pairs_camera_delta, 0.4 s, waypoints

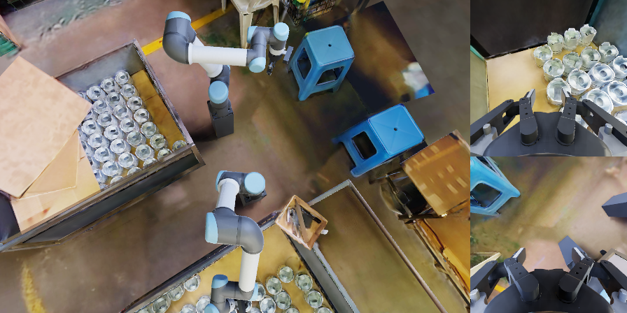R 209 -509 1491, -2 26 96, -37 89 -25, 85. L 70 754 1441, 63 9 77, 17 95 -25, 49. Camera 1809, 0 -25 -97

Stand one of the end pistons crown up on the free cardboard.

L: position x=+46 y=+31 z=+123 rotation rx=+0.8 ry=+2.7 rz=+1.8
